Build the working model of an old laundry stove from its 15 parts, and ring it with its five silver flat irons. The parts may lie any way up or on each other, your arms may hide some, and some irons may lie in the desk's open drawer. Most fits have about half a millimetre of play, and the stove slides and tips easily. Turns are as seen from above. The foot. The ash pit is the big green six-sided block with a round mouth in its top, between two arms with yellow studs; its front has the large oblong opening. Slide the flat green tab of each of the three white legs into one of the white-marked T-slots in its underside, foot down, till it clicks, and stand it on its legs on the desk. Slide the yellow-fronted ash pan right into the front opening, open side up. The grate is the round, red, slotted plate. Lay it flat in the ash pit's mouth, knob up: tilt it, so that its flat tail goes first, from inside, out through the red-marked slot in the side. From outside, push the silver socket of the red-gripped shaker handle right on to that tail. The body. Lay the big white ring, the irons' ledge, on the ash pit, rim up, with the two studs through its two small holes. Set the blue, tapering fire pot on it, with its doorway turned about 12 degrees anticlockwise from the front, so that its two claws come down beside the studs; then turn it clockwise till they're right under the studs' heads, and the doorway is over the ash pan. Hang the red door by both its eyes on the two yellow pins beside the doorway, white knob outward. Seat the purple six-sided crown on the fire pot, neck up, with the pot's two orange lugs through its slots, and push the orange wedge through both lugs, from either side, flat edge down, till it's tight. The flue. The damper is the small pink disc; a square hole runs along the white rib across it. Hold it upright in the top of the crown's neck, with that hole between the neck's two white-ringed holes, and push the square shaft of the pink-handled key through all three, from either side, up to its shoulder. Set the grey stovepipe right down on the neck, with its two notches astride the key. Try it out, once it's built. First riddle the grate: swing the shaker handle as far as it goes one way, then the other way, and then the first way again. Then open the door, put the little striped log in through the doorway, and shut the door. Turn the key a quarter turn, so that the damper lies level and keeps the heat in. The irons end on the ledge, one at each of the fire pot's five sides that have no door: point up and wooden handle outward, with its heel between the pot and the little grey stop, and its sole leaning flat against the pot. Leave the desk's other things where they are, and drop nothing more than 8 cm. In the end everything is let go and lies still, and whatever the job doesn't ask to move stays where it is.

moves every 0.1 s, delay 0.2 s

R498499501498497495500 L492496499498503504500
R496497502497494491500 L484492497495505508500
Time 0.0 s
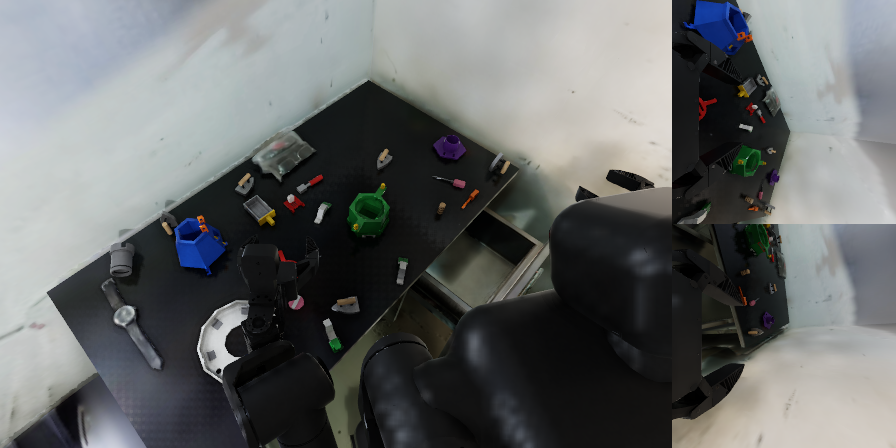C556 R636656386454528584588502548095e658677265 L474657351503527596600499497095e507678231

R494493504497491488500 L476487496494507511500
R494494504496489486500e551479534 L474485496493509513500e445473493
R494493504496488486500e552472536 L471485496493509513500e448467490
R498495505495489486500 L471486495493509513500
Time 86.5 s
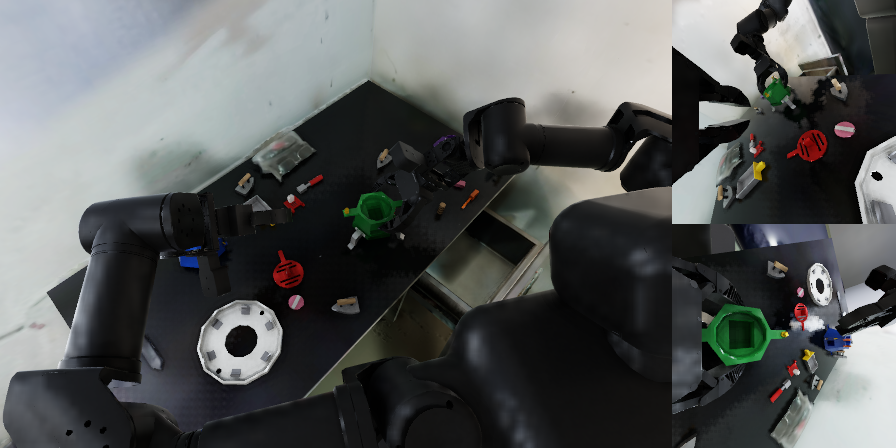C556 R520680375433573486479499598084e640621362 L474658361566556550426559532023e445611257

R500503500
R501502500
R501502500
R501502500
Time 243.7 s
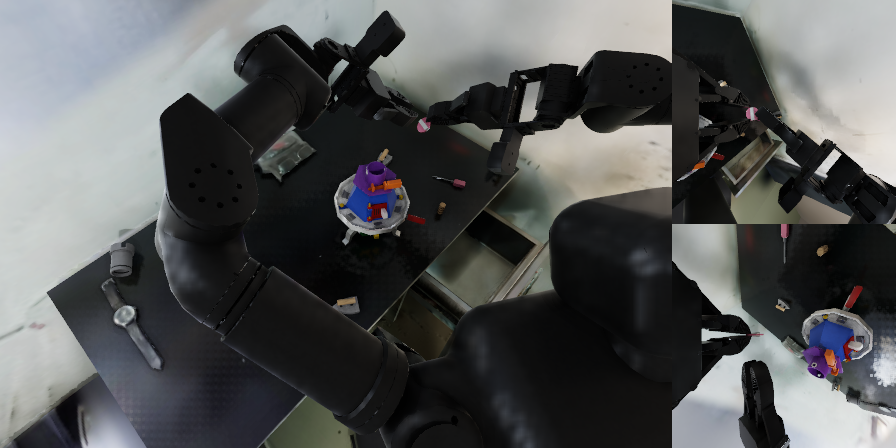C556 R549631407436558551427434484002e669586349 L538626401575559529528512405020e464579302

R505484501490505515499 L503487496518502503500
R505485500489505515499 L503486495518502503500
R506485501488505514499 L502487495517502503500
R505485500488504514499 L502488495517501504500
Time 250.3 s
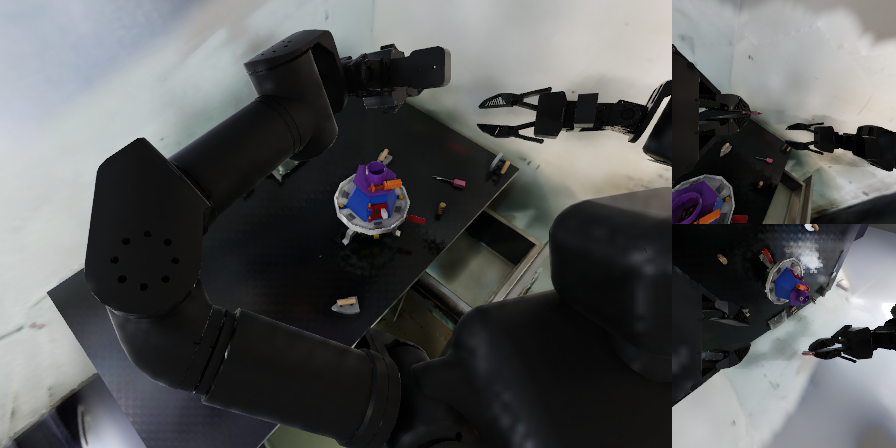C556 R574631404412531537507432573032e696607329 L537606401560548564508576435003e458577287

R512534503488505503500 L477483493491496504498
R512533503489505504500 L477483494491496504498
R512534503488505505500 L475485492489495505498
R513534504489505503500 L476485494491495504498
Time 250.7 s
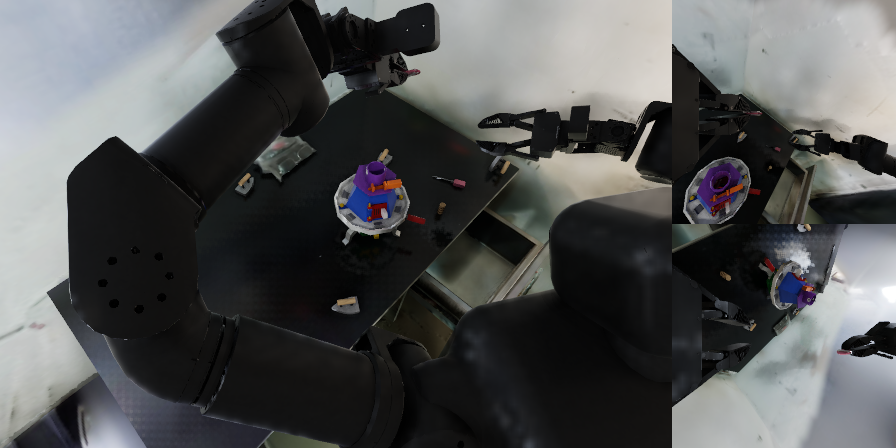C556 R578643405413531537515445582032e696610328 L527600397554561558507565424003e459572283

R512533504489505503500 L477488490491495504498
R512535503488506505500 L474492487489494505498
R512534502489505504500 L478491488490495505498
R511535501489505503500 L478494486490495505498
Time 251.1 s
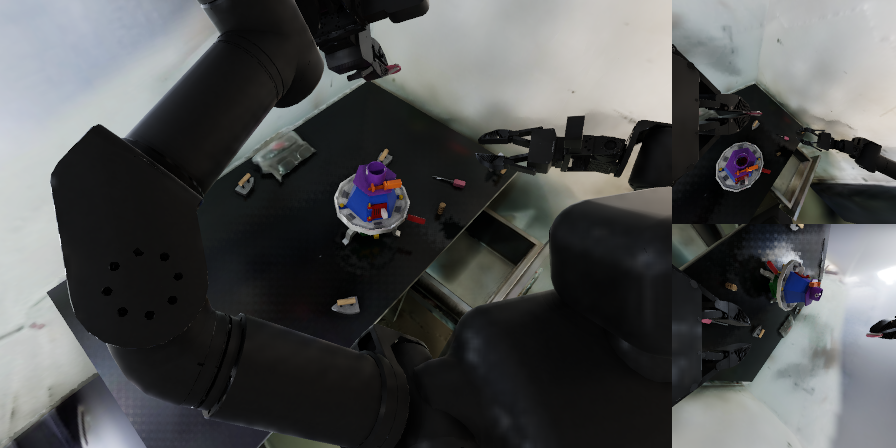C556 R582655406413531538524461589032e697613327 L518596393546573550509553416003e462568282

R511536502488505504500 L476498482489494506498
R510534501489504504500 L478499484491494505498
R511534502489505503500 L481501484492494505498e503495496
R511536502488505504500 L481504482490493506498
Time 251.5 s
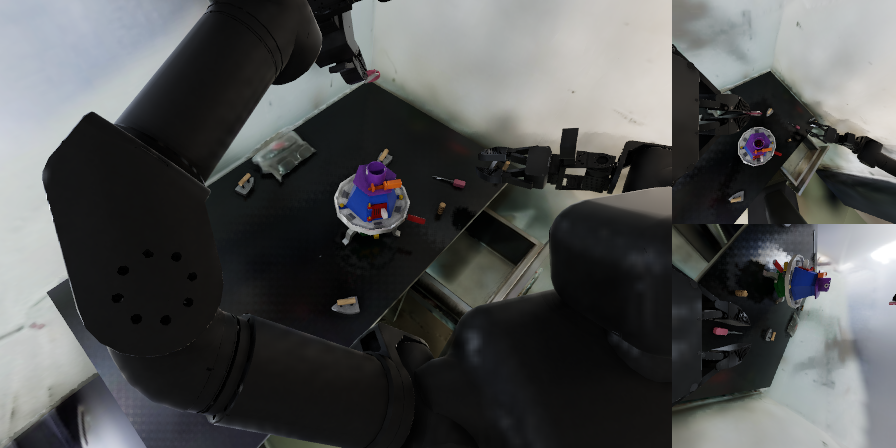C556 R586668406413532539533477592032e696616328 L509594386537584541511540409003e465563280

R510534501490504504500 L486503484491495505498
R503533504491504503500 L496513490490494507498
R496532507491504502500 L503525493487491509498
R496521504495502501500 L512531495486492509498
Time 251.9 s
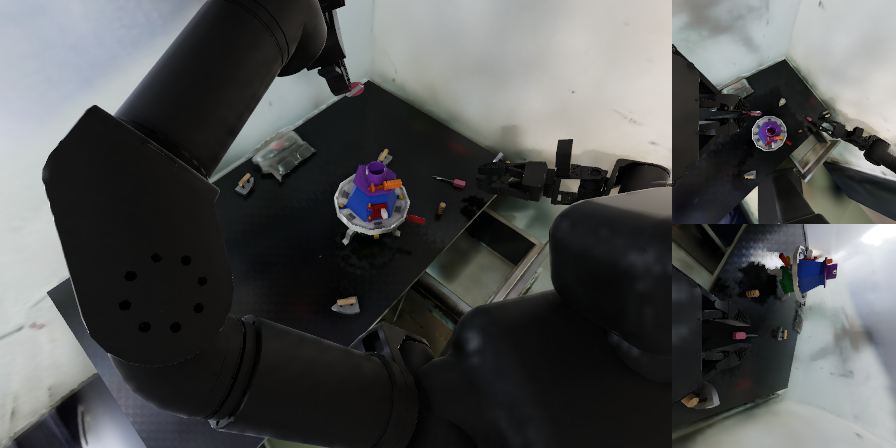C556 R589681407414532540540493592032e694620330 L502596379526591532516529406003e467560280

R501509501 L514533497488492508498
R502503501 L511526498491494506498
R501502500 L511526498491495507498
R501502500 L513530499490493508498
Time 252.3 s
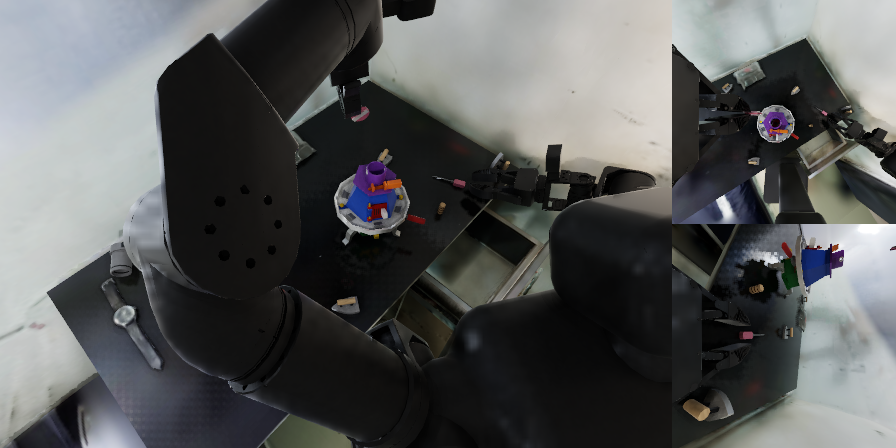C556 R588687408414532540542500591032e691622333 L507607378512598518525515404003e477554286

R501502500 L511525499492494507498
R501502500 L510522500493495507498
R501502500 L510522500493494507498
R501502500 L511523499493495506498e518504523
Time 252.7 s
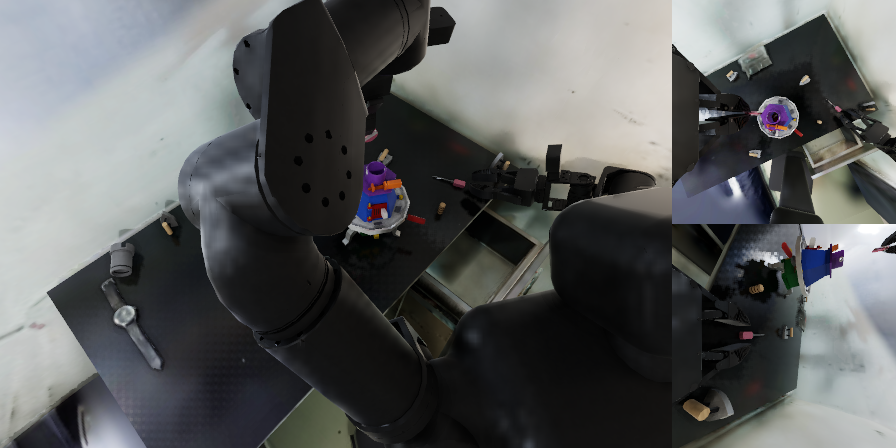C556 R588687408414532540542500591032e691622333 L511617377501600507532506405003e486552295

L507515500496496504498e510505517
L506513500497498502498
L504512500498498502498
L503511500498498502498
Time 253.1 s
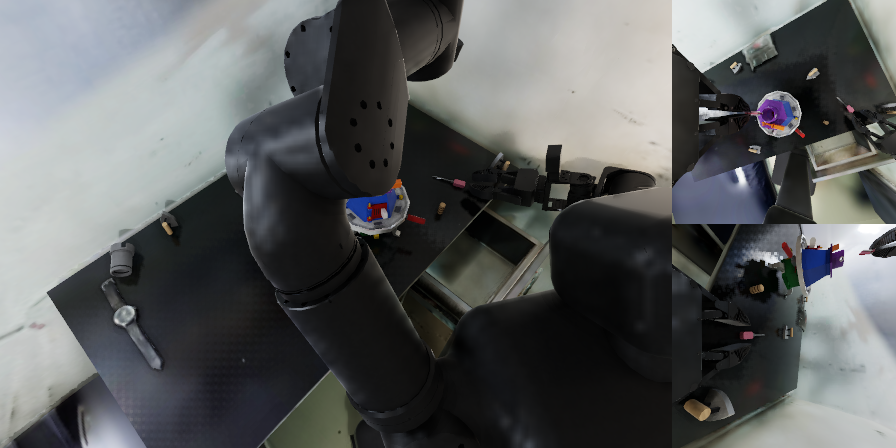C556 R588687408414532540542500591032e691622333 L515625377494600499537501407003e492553302

L503508500
L502507500499499501498
L502507499
L502507500499499501498e499506508
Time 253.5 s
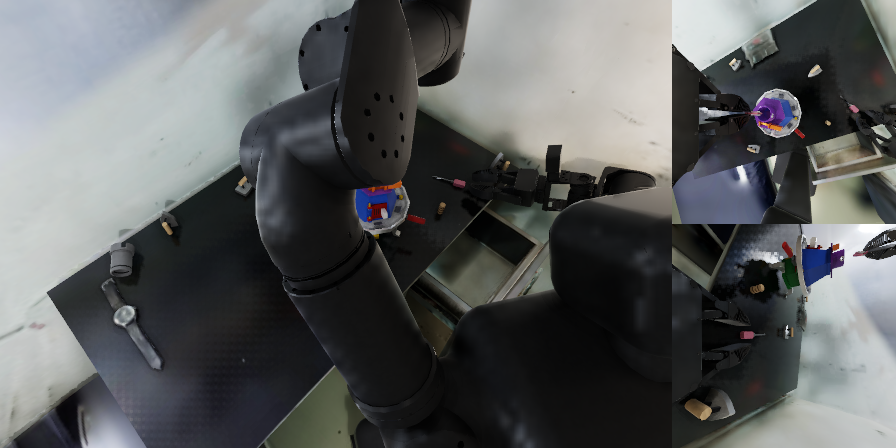C556 R588687408414532540542500591032e691622333 L516629377491600497539500408003e494554305

L502507500e498507508
L503507499498500501498
L501503499
hold
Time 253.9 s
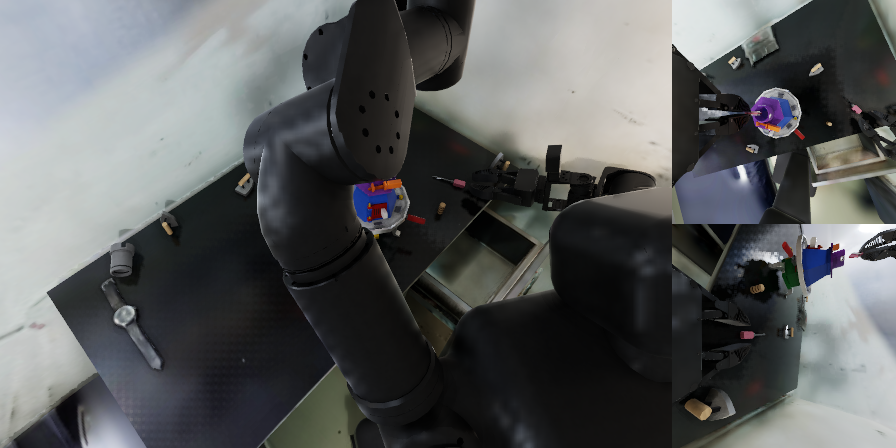C556 R588687408414532540542500591032e691622333 L516632377490599496540500408003e494555307

hold
hold
R495502503
R491504505500499500500
R490503505
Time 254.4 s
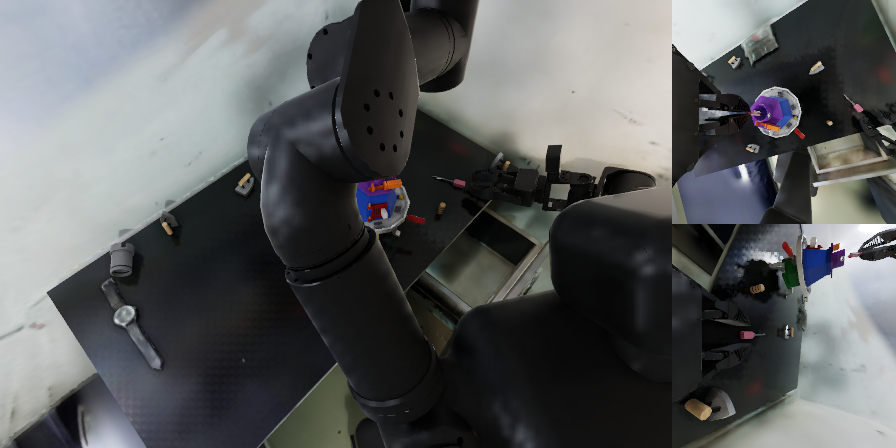C556 R588687409414533540542500591032e691622334 L517632377489599495540499408003e495555308

R493501504
R493500504
R493500504
R494499504
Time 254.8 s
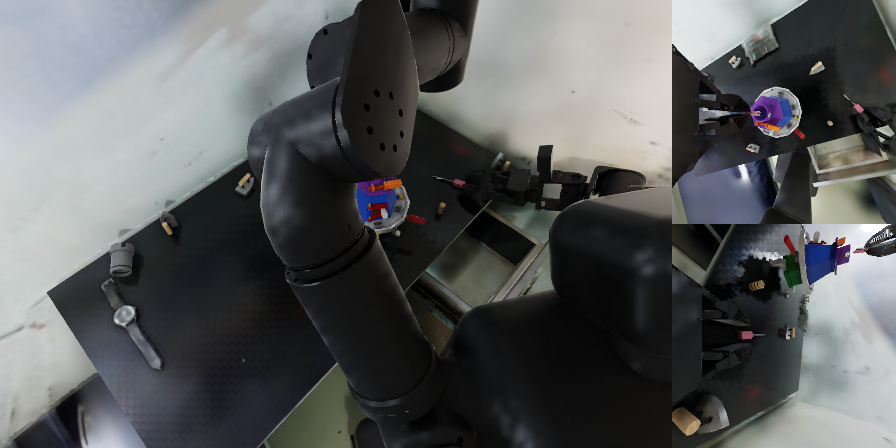C556 R585690410414533539541500591032e689624336 L517632377489599495540499408003e495555308

R494499503
R495499503
R496498502500499500468
R498497502500500500468
